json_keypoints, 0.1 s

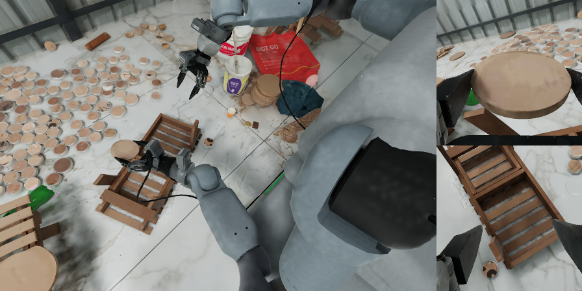R 493 67 345, 1 56 -83, 100 -4 -2, 71. L 471 347 271, 90 41 -14, 35 -89 -30, 87. Camera 84 395 933, 25 -40 -88, -69 -71 13
{"right": {"points": [492.7, -0.1, 443.8, 448.1, 69.2, 345.5, 538.8, 65.5, 343.6]}, "left": {"points": [362.3, 298.6, 288.2, 489.5, 300.0, 255.6, 451.8, 394.8, 287.4]}}

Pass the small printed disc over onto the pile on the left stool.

{"right": {"points": [479.2, -17.7, 421.9, 436.2, 48.9, 321.1, 526.4, 43.6, 319.6]}, "left": {"points": [356.2, 321.8, 280.9, 480.8, 337.4, 251.1, 440.4, 419.5, 276.8]}}
